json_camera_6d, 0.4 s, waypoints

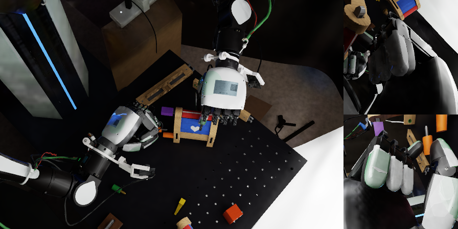R -43 39 925, 40 -8 91, -28 94 21, 11, tips 38 89 68, 39 52 72, 23 75 4, 40 72 -8, 55 70 -19. L 70 -1 866, -54 44 71, -1 85 -53, 16, tips 18 -91 79, 18 -48 81, 14 -73 18, 31 -73 7, 48 -74 -3. Camera 913, 0 -41 -91
{"right": {"position": [-0.043, 0.039, 0.925], "rotation": [0.874, 0.340, -0.347, -0.282, 0.937, 0.208], "gripper": 0.011, "thumb": [0.038, 0.089, 0.068], "index": [0.039, 0.052, 0.072], "middle": [0.023, 0.075, 0.004], "ring": [0.040, 0.072, -0.008], "little": [0.055, 0.070, -0.019]}, "left": {"position": [0.070, -0.001, 0.866], "rotation": [0.839, 0.297, 0.456, -0.009, 0.845, -0.534], "gripper": 0.016, "thumb": [0.018, -0.091, 0.079], "index": [0.018, -0.048, 0.081], "middle": [0.014, -0.073, 0.018], "ring": [0.031, -0.073, 0.007], "little": [0.048, -0.074, -0.003]}}

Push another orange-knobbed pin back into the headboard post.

{"right": {"position": [-0.034, 0.044, 0.925], "rotation": [0.840, 0.433, -0.327, -0.365, 0.897, 0.249], "gripper": 0.002, "thumb": [0.038, 0.090, 0.068], "index": [0.039, 0.052, 0.072], "middle": [0.023, 0.075, 0.004], "ring": [0.040, 0.072, -0.008], "little": [0.055, 0.070, -0.020]}, "left": {"position": [0.067, -0.001, 0.868], "rotation": [0.831, 0.301, 0.468, -0.009, 0.848, -0.529], "gripper": 0.000, "thumb": [0.018, -0.092, 0.079], "index": [0.018, -0.048, 0.081], "middle": [0.014, -0.073, 0.018], "ring": [0.031, -0.073, 0.007], "little": [0.048, -0.074, -0.003]}}
